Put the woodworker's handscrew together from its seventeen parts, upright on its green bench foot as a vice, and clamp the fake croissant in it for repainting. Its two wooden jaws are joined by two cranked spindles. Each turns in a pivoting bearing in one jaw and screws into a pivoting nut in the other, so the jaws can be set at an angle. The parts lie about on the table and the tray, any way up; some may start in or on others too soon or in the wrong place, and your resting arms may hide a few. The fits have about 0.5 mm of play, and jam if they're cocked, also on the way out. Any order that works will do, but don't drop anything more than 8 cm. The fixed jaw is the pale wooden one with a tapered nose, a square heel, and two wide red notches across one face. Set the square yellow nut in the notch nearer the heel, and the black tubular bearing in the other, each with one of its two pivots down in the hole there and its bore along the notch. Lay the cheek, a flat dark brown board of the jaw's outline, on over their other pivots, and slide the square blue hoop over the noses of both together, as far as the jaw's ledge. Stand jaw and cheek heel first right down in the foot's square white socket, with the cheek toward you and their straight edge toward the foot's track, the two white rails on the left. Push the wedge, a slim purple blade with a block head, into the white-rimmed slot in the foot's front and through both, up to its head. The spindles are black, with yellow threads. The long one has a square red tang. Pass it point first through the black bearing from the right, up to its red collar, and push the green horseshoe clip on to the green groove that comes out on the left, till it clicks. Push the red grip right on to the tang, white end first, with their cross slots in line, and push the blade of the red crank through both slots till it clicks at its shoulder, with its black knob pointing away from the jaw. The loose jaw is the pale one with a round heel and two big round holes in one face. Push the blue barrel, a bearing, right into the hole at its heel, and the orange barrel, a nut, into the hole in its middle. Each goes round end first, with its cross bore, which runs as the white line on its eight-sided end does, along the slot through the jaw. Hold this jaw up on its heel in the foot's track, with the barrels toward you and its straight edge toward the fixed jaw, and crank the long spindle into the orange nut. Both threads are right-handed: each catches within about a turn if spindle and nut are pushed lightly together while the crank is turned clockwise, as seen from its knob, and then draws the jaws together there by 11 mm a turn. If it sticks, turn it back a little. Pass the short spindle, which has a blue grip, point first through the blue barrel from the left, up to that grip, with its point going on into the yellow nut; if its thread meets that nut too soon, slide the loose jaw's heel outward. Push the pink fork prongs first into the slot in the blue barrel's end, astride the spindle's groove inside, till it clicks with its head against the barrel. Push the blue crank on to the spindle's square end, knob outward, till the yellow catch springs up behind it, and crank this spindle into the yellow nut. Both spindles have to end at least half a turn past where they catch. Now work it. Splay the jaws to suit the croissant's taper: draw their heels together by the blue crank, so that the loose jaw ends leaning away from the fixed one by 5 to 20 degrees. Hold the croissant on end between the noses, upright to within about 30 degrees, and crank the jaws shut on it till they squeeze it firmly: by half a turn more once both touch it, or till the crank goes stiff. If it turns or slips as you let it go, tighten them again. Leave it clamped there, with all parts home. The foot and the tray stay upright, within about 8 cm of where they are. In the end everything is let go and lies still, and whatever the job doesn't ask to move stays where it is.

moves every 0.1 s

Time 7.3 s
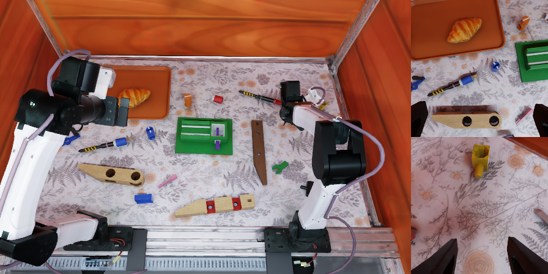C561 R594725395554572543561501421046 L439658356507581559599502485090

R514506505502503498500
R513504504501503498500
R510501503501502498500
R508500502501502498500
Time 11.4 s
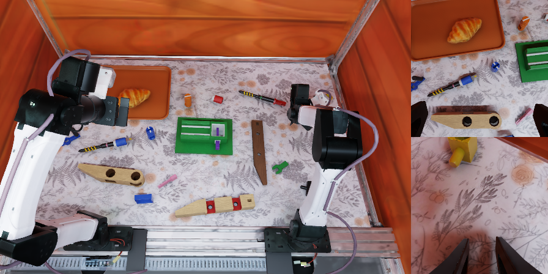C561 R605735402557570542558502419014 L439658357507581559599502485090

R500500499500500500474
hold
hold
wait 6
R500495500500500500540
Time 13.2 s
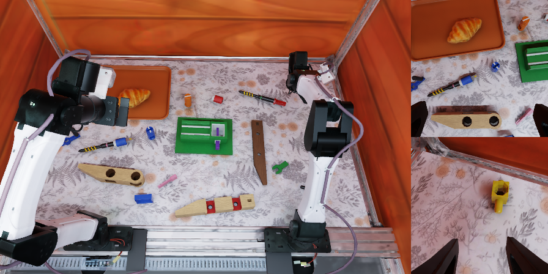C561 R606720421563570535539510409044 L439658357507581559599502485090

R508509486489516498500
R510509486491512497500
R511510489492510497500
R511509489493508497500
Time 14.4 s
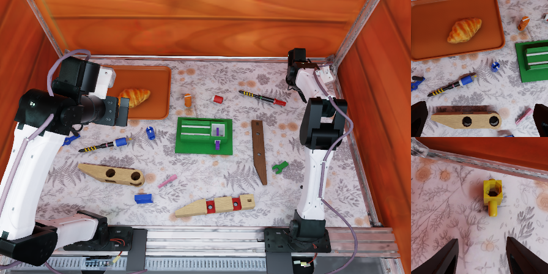C561 R609725422565572524528506404044 L439658357507581559599502485090

R507504492496503496500
R507503492496503496500
R506502492496503497500
R505502493497502498500
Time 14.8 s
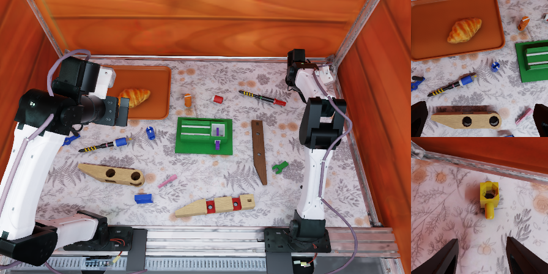C561 R610725421568571521527503404044 L439658357507581559599502485090

R503501495
R502500497
R501500498
hold
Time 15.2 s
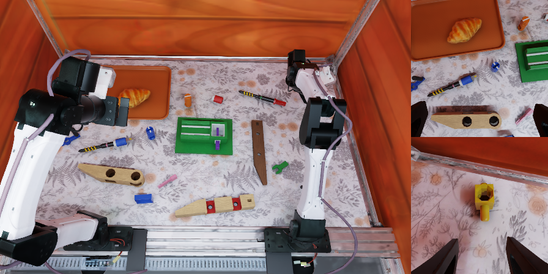C561 R611725420569570520526502403044 L439658357507581559599502485090

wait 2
R504505500
R509510500
R514516501
R516520502
R513519506
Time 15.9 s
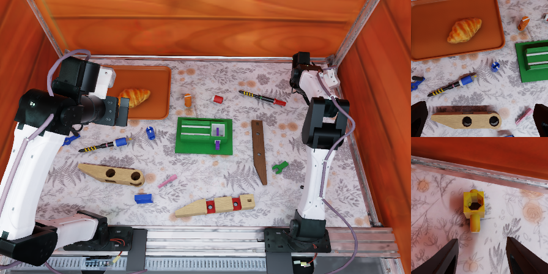C561 R615728418569570517523501403044 L439658357507581559599502485090

R509519508500497501500
R505517510500496501500
R503515510500496501500
R503513510501496501500
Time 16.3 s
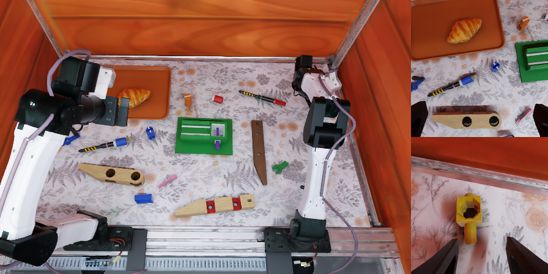C561 R619732418570570516523499403044 L439658357507581559599502485090

R502510510501496502500
R502509511502496502500
R502510511501496502500
R502510511502496502500
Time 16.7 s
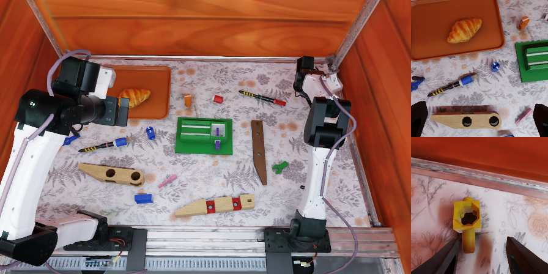C561 R621734418570570515523499403044 L439658357507581559599502485090

R500509511502496502500
R498505511502496502500
R497504511502496502500
R496504510502496502500
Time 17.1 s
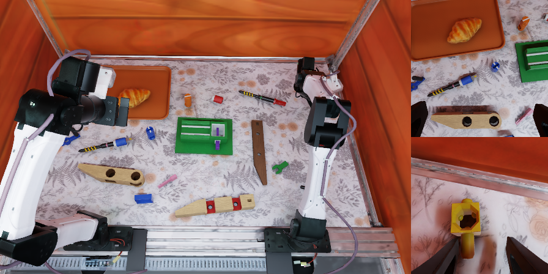C561 R621735419570570515523499403044 L439658357507581559599502485090

R496504510502496502500
R496504511502496502500
R496504509502497502500
R497503507501498502500
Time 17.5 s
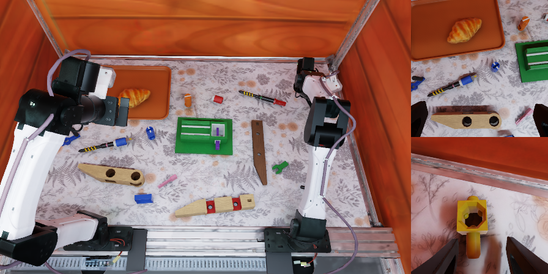C561 R621736420569570517525499403044 L439658357507581559599502485090

R498500505
R499497504
R499496502
R500497501
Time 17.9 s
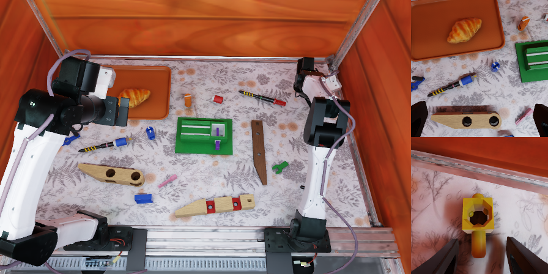C561 R620736421568571518526500403044 L439658357507581559599502485090

R500497501
R500498500
hold
hold
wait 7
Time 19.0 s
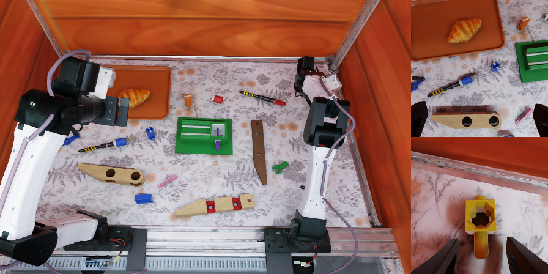C561 R620736421568571519526501403044 L439658357507581559599502485090

R500500499500500500460
R500499499500500500460
R500500499500500500476
R500500499500500500489
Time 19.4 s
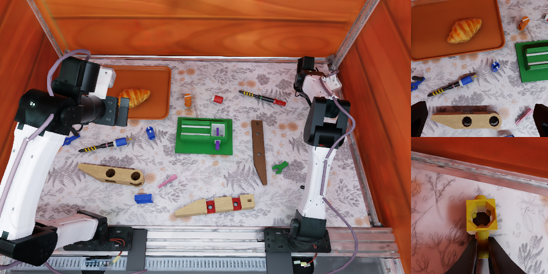C561 R620736421568571519526501403011 L439658357507581559599502485090

R500500499500500500489
R500500499500500500489
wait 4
R500495499
R500490499
R499478499
R499467498
R492457500499497499490
R486449501498494498490
R474447503497488497490
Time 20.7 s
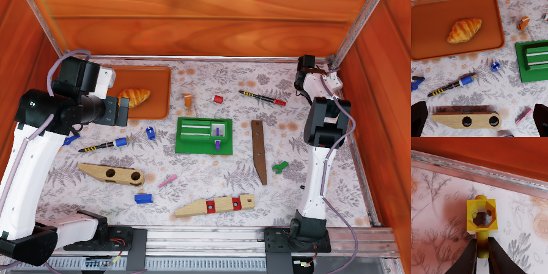C561 R619733420567572516527496404011 L439658357507581559599502485090

R461449505494483496490
R465458505496485496490
R463467500493483496490
R464473495490482495490
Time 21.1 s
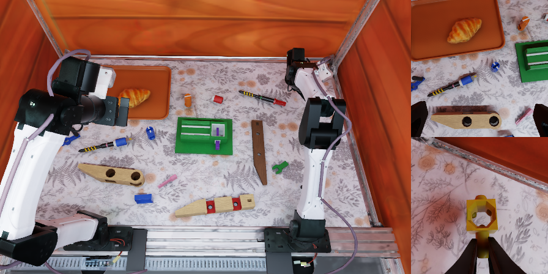C561 R607725422566572523542491410011 L439658357507581559599502485090

R473476494491485496490
R468473495491484495490
R464471494491482494490
R471473493493485495490
